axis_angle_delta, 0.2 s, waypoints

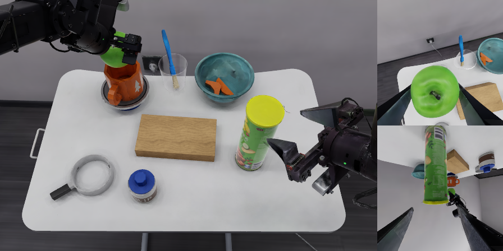R 266 -201 220, 66 55 -51, -64 76 0, 87. L 503 147 178, 53 -17 -83, -30 -95 0, 80. Camera -33 -27 708, 53 1 -85, 0 -100 -1

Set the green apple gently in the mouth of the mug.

right position: 0.0 0.0 0.0; gripper: 8.8
left position: -0.1 0.0 -0.8; rotation: -0.10 0.68 -0.72 0.4; gripper: 6.0
